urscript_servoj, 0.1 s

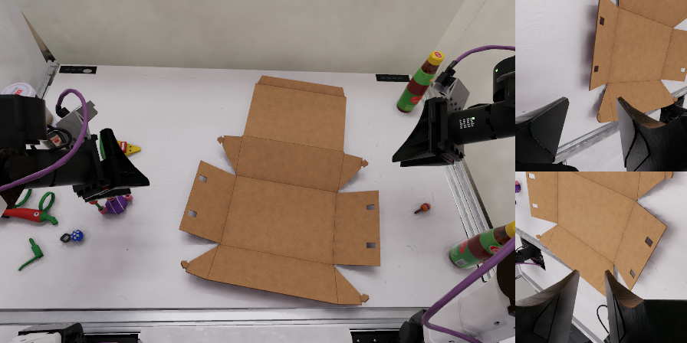R joints -18 99 96 -80 -43 -12, 321 -293 213, 29 62 -73, 5 -77 -63, 29. L joints 2 73 58 -42 34 -17, 284 213 171, 48 -54 -70, -1 -80 61, 55. Camera -1 5 702, 51 -4 -86, -2 -100 4
servoj([-0.3148, 1.7344, 1.6703, -1.3889, -0.7527, -0.2107]) # right
rq_move(173) # right
servoj([0.0362, 1.2654, 1.0178, -0.7407, 0.5966, -0.3024]) # left
rq_move(97) # left

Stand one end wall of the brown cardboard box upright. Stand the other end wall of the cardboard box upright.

servoj([-0.3921, 1.8073, 1.5804, -1.4267, -0.8870, -0.3439]) # right
rq_move(174) # right
servoj([0.0237, 1.4250, 1.0028, -0.6274, 0.7645, -0.2517]) # left
rq_move(115) # left
